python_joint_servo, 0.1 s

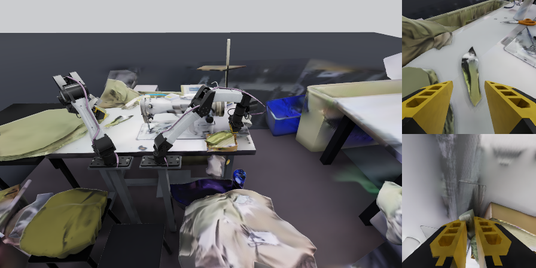R joints -65 143 129 -80 -8 12, 221 -542 45, 10 12 -99, -97 -21 -13, 11. L joints 44 114 75 -49 55 87, 354 286 94, 59 -57 -57, -69 -72 0, 52. Camera -680 -323 712, 79 -2 -61, -2 -100 0
right.servo_j([-1.130, 2.503, 2.255, -1.389, -0.144, 0.214])
right.gripper.move(0.011)
left.servo_j([0.772, 1.982, 1.316, -0.858, 0.963, 1.510])
left.gripper.move(0.052)

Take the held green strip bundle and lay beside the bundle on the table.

right.servo_j([-1.139, 2.458, 2.278, -1.449, -0.146, 0.212])
right.gripper.move(0.003)
left.servo_j([0.756, 1.897, 1.224, -0.865, 0.939, 1.522])
left.gripper.move(0.054)
